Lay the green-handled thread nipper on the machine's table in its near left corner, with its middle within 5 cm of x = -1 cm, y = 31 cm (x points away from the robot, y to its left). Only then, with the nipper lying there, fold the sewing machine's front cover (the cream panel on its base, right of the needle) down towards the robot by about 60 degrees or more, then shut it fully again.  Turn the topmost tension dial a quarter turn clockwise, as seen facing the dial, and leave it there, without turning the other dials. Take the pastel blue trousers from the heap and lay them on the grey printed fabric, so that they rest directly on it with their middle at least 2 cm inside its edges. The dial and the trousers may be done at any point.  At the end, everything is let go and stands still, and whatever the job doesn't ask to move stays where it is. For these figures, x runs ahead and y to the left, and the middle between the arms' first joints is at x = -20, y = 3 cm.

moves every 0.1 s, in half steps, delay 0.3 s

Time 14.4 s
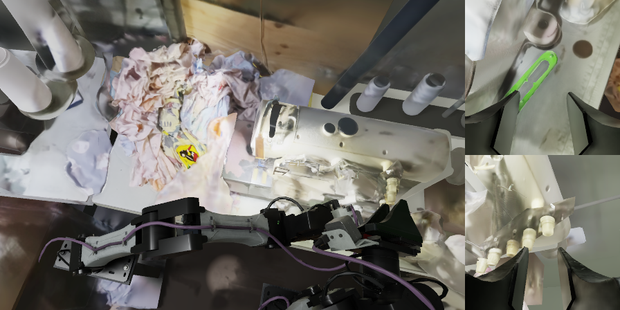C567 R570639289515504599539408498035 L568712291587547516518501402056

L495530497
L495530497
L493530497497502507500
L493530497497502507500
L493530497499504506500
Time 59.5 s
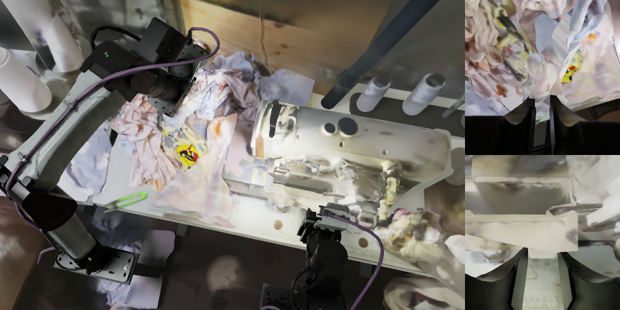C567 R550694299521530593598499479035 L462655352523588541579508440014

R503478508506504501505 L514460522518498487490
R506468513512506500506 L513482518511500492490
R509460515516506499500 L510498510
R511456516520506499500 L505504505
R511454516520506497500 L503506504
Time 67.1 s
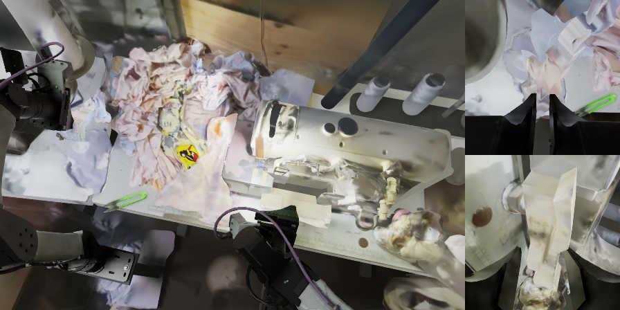C567 R531697296515559579513419558052 L392670350510587548597501477014

R521548468481502495500
R521536478479500496500
R518524489481500497500
R514508498483498497500
R510502500486498498500
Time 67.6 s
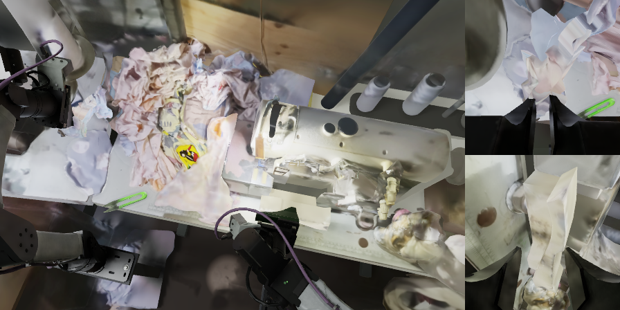C567 R532698295515560578514420559052 L392670352512585551597501476014

R507498503487496496500
R505494505489494496500
R503488508491494497500
R504484510495496497500
R502482510495496497500
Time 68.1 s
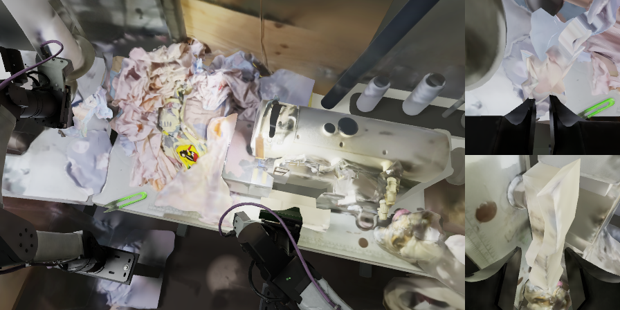C567 R534698296517564575515423562052 L392670352512585550597501476014

R500482510
R496482511
R494482511
R494480511
R494480511
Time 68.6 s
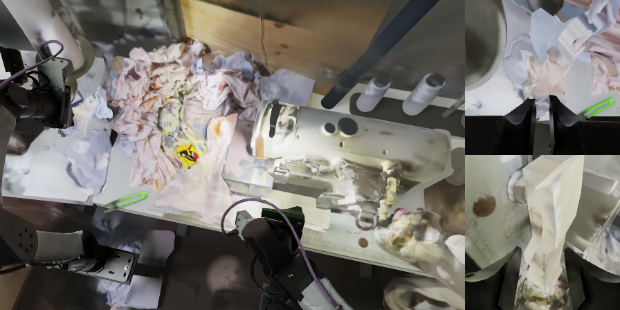C567 R535698296517566573514425565052 L392670352512585550597501476014

R494480511
R494484511
R497490507
R498496502
R498496502
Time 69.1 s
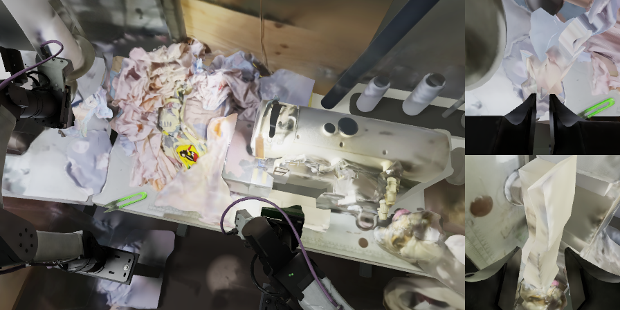C567 R535696297516566574513425564052 L392670352512585550597501476014

R500496502
R500496502
R500496502
R500496502
R500496502
R500496502
R500496502
hold
R500486514 L496506487495490493490
R502474524502500502500 L489514473491480485490
R504462534 L485520462488472480490
R505452542506498501500 L486520456486468476490
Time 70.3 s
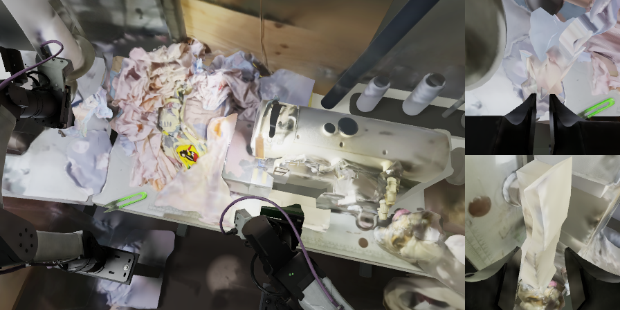C567 R535696297516567573513425565052 L392670352512586550597500476014

R506450548508498499500 L493514457487466474490
R505446550510498498500 L495510458489466473490
R501450553512496498500 L495512458489466473490
R499454555512496500500 L495512458487466474490
R500466559514496500500 L496514462489466473490
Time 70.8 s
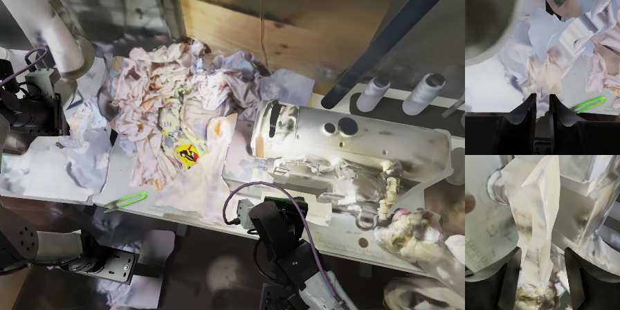C567 R536691302516570570515428568052 L387675345511588545599488498014

R501474563514496502500 L498516466489466473490
R498484561514496502500 L499522470492474477490
R496492558514496502500 L498524474497482482490
R493498552514494502500 L499532482500492488490
R492502548515494504500 L498534490505496493490
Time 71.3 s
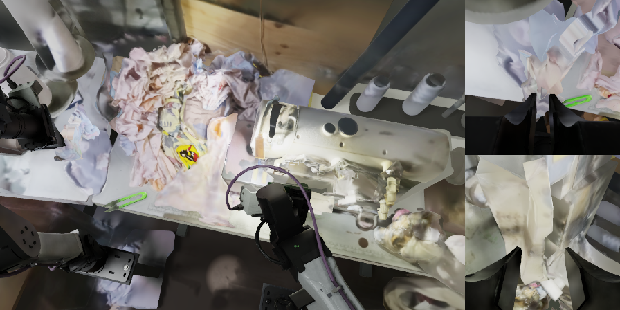C567 R539688309517570570514428568052 L384680339513590541595477522014

R493504542513496506500 L498536498508500497490
R492510536511496506500 L498538498508502499490
R491512530509496505500 L497520505508502499490
R490516526507494505500 L497504509510504500490
R491516518505494505500 L496490515510504500490
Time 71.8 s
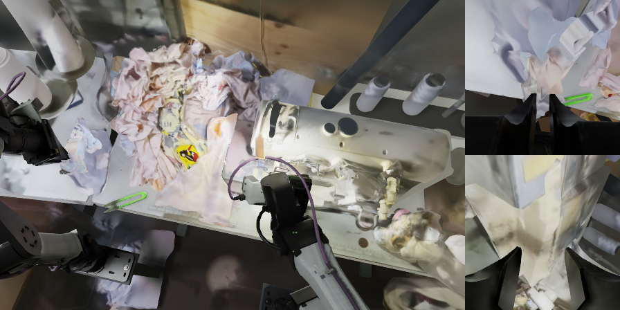C567 R540690316519567571513426566052 L384691333516592537592473529014

R492514512505494505500 L498490513510504500490
R491512508505496505500 L499490508508504501490
R489512506505496505500 L499490508508504499490
R489504482500496502500 L499492506506504499490
R489496457498498500500 L501494504
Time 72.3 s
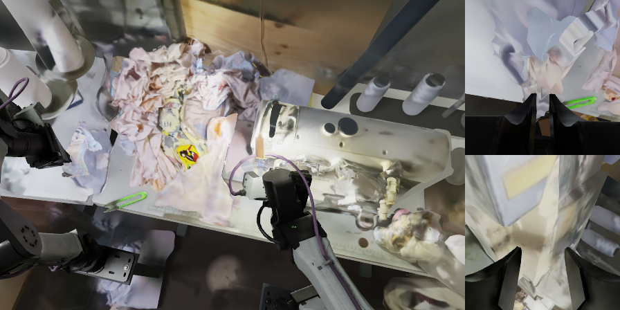C567 R540690318518567572513426566052 L383691333515591539592472528014

R490484439 L501496504
R495480422 L500496502
R504484418491506495508 L498496502
R509490421489508494508
R511492431489510494505
